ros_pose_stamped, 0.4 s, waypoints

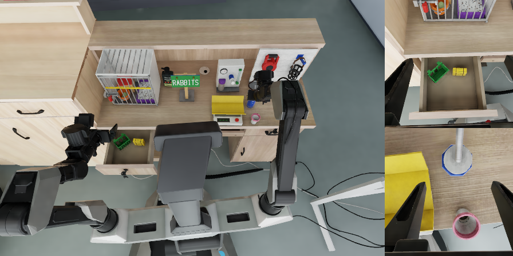R 482 -376 120, 50 -11 -86, -21 -98 1, 67. L 306 301 279, 87 -9 -49, -10 -100 0, 97. Camera -109 -16 997, 46 -3 -89, -10 -100 -2
right_pose: {position: {x: 0.4821, y: -0.3759, z: 0.1202}, orientation: {x: 0.959, y: -0.101, z: 0.263, w: 0.030}}
right_gripper: {position: 0.0668}
left_pose: {position: {x: 0.3063, y: 0.3011, z: 0.2787}, orientation: {x: 0.863, y: -0.043, z: 0.503, w: 0.024}}
left_gripper: {position: 0.0966}

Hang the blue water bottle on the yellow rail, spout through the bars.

right_pose: {position: {x: 0.5082, y: -0.3841, z: 0.0639}, orientation: {x: 0.960, y: -0.098, z: 0.259, w: 0.038}}
right_gripper: {position: 0.0659}
left_pose: {position: {x: 0.3063, y: 0.3010, z: 0.2787}, orientation: {x: 0.863, y: -0.044, z: 0.503, w: 0.024}}
left_gripper: {position: 0.0969}
